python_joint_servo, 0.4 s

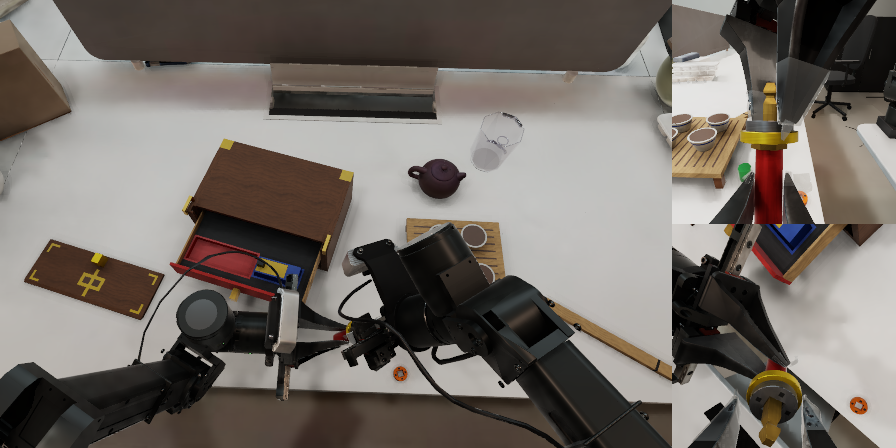R joints 33 94 86 -60 -24 7, 275 -39 179, 5 51 -86, 52 -75 -41, 38. L joints -27 107 36 69 61 2, 277 -7 136, 2 -100 -3, -100 -2 0, 16. Camera 154 -3 750, 44 2 -90, 5 -100 0
right.servo_j([0.584, 1.638, 1.499, -1.051, -0.414, 0.130])
right.gripper.move(0.038)
left.servo_j([-0.478, 1.867, 0.626, 1.213, 1.058, 0.043])
left.gripper.move(0.016)

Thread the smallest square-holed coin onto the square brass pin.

right.servo_j([0.527, 1.618, 1.641, -1.234, -0.426, 0.075])
left.gripper.move(0.000)
